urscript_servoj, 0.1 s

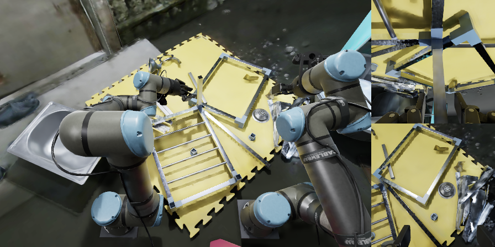R joints -73 -53 -111 -79 83 16, 369 -366 435, 48 0 -88, -1 -100 0, 88. L joints -90 -105 -117 -23 43 -122, 570 -16 201, 30 -71 -64, 92 38 1, 43. Camera -161 -1 1072, 53 2 -85, 1 -100 -1
servoj([-1.2693, -0.9332, -1.9346, -1.3831, 1.4463, 0.2734]) # right
rq_move(0) # right
servoj([-1.5630, -1.8251, -2.0484, -0.4079, 0.7530, -2.1333]) # left
rq_move(131) # left

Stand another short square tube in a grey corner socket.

servoj([-1.5437, -1.7909, -2.0572, -0.4481, 0.7463, -2.1065]) # left
rq_move(133) # left
